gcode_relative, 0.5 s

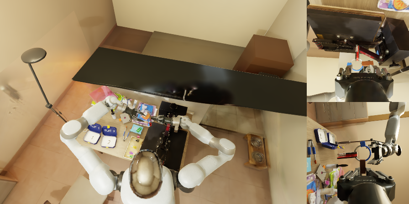R 499 -24 337, 22 98 -4, 10 2 99, 17. L 480 33 361, -18 -82 -55, 98 -21 -2, 54. Camera -101 -20 1455, 56 -2 -83, -2 -100 1

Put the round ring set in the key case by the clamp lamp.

T1 G91 G1 X-0.3 Y0.2 Z-0.2 A0.0 B0.0 C0.0 S0.8
T2 G91 G1 X13.7 Y-3.1 Z-5.3 A-0.8 B4.0 C-1.0 S56.1
